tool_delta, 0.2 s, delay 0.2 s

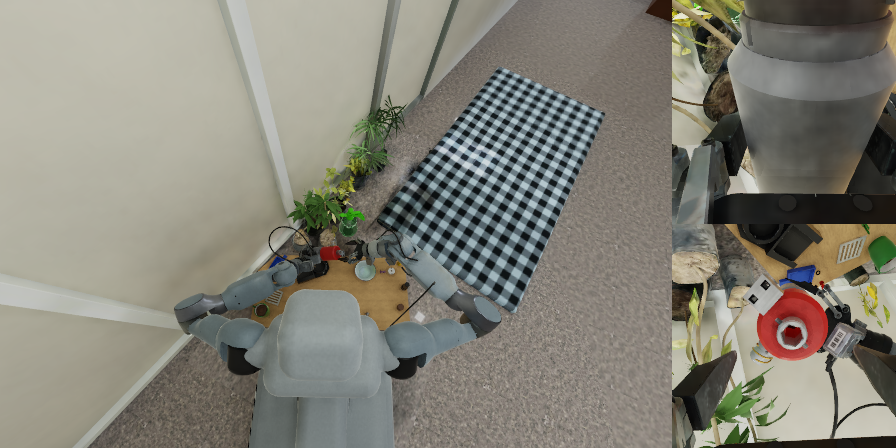R 50 1184 415, -76 63 15, -39 -25 -89, 92. L -78 1316 452, 37 74 56, 25 51 -83, 70. Camera 1557, 2 91 42, 100 -2 0

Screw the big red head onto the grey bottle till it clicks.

R508499529495497505501 L501500500500500500459
